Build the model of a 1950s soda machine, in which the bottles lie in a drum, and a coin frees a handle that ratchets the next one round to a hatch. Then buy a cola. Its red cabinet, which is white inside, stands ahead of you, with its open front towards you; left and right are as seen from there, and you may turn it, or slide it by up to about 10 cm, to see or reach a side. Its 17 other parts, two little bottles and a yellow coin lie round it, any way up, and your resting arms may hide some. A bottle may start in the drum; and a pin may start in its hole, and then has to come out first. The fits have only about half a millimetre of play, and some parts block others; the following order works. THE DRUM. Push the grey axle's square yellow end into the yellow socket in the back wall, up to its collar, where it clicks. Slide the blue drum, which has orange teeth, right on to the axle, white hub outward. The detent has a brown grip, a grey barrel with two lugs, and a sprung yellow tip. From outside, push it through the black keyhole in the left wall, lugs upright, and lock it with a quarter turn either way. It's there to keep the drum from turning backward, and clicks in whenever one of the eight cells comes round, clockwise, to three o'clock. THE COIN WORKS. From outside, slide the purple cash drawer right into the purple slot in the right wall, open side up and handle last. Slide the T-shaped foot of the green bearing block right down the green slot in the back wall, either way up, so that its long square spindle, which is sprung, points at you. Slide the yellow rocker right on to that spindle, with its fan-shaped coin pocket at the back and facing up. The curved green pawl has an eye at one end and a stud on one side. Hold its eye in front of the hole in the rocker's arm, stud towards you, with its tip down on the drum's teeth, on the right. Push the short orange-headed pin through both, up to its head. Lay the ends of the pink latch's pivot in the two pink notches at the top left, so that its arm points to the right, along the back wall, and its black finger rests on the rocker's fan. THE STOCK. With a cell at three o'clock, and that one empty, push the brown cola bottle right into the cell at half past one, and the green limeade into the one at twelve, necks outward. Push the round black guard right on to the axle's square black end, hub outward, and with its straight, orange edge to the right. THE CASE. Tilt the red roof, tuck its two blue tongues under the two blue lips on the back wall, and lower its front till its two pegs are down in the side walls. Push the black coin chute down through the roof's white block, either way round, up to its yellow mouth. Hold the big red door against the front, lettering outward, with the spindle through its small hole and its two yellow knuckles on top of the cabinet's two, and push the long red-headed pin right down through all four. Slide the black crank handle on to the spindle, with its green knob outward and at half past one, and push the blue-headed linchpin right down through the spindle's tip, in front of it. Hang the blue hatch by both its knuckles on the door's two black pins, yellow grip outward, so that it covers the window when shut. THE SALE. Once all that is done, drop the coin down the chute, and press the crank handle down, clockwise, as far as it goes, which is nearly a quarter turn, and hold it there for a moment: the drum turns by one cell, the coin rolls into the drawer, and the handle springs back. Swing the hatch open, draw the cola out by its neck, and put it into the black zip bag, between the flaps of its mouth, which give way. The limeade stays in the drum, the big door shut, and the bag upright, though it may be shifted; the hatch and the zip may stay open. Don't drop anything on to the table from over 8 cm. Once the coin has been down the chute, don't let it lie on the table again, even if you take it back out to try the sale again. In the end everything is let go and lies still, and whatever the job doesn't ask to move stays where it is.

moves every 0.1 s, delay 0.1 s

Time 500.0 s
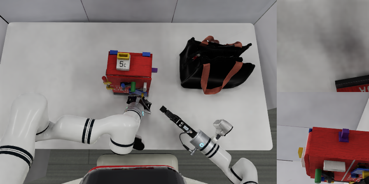C575 R519681284425499566510599512017e579636202 L501696297516586547406499534008e436617266

L494500494499519499500
L493500494500519499500
L493500494500519500500
L493499495499519500500
L493499495499519499500e472488496
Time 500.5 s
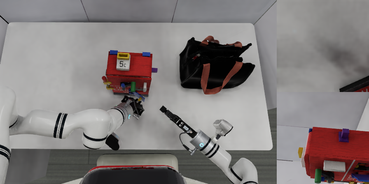C575 R519681284425499566510599512017e579636202 L497696293532587538424499565008e421609268

L492499496500518499500e473489495
L492499495499517498500
L492499496499519499500
L492499497499519499500
L492499498499518499500e493477504
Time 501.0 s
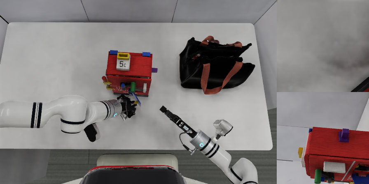C575 R519681284425499566510599512017e579636202 L493696291543587525452499588008e411599269

L492498499499518500500e499476506
L492498499498516499500
L492498500499517499500
L496498501499509500500
L497499499497508499500e485517490
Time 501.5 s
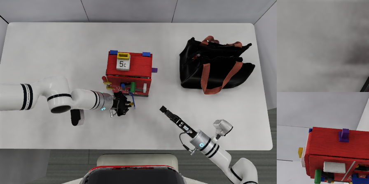C575 R519681284425499566510599512017e579636202 L489696291548587510484498599008e412587272

L496499499498510499500e481527485
L495501497497507498500
L496501498498509499500
L496501500498510500500
L496500500498511500500
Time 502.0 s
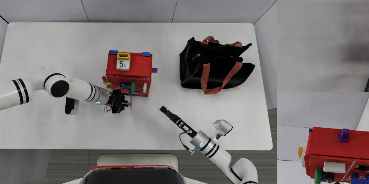C575 R519681284425499566510599512017e579636202 L486696291549587499504499600009e407595268

L498500499499507499500
hold
L502500499
L502500499
L502500499
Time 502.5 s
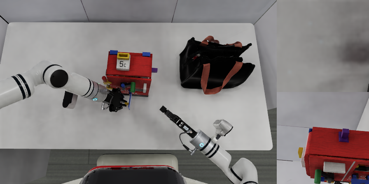C575 R519681284425499566510599512017e579636202 L485696291549587494512500599009e408597268

L502500499
hold
L501500500500500500514
L501500500500500500507
hold
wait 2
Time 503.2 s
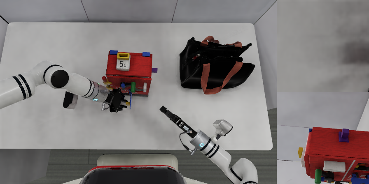C575 R519681284425499566510599512017e578636202 L485696291549587494512500599016e408597268

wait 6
R491508510500504495500 L497495500
R481515519499508490500 L495491501
R482512517498508492500 L495492502
R483512517498508492500 L496491502
R482517521498510490500 L495490501
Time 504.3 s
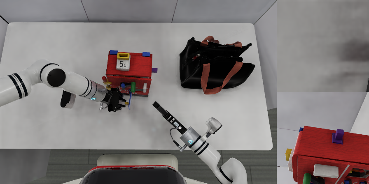C575 R513686290432508573522597509017e573637198 L483694291549587494512500599016e406595267

R482512518498508493500 L495491502
R485510516498506494500 L492490498
R486511517498506493500 L489487493499499500500
R484510518498506493500 L487488493
R484510518498506493500 L487491494500498501500
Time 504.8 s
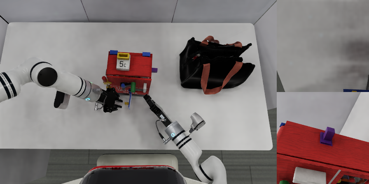C575 R505693299443520580537593503017e563639196 L480689289549587493512501599016e402591266

R486509518499505495500 L485489491
R487507517499504496500e498505516 L481487488500498501500
R491506513498503499500 L478488488499497502500
R494503508 L480490489
R498503506 L483492490
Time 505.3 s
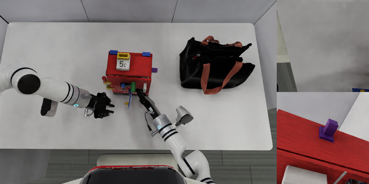C575 R499697306451525583544590499017e558641200 L473682283549587493508503600016e395584261

R497502505 L486493492500498501500
R497502504 L489494494
R498501503 L491495496e492498491
R499500502 L494497498
L495499498
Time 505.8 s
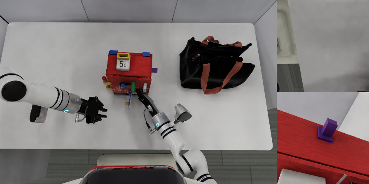C575 R498697308451526583544590498017e558641203 L468679279548587494506503600016e391580257

L495498497
L494497497500499501500
L494497498
Re506500504 L494498498
Re507500505 L495499498
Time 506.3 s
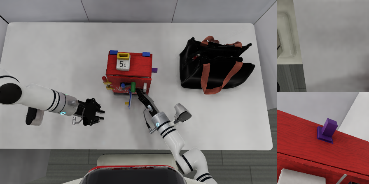C575 R498697309451526583544590498017e558641204 L466678277548588494505504600016e389579255

L498499500
hold
hold
hold
hold
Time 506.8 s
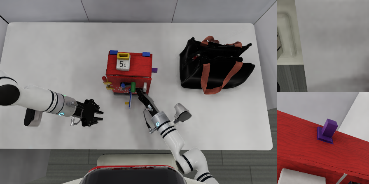C575 R498698309451526583544590498017e560642204 L465678277547588494505504600016e388578254

hold
R500500500500499500484
R500500500500499500484
R500500500500500500492
R500500500500500500492
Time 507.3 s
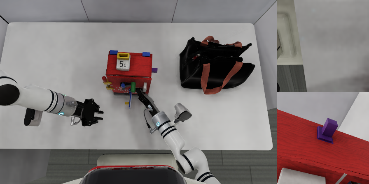C575 R498698309450526583544590498009e561641205 L465677277547588494505504600016e388578254

R500500500500500500492
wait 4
R500500499
R499500498
R499500497
R500500496
R499500491
R499500487
